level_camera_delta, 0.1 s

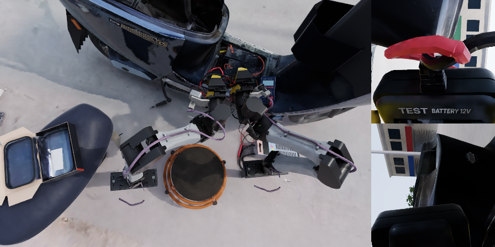R 249 706 446, -8 2 100, 8 100 -2, 94. L 149 708 420, -4 0 100, -4 -100 0, 75. Camera 953, 5 94 33, 100 -6 0

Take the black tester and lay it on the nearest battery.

R496496504501497502501 L500500500500500500482
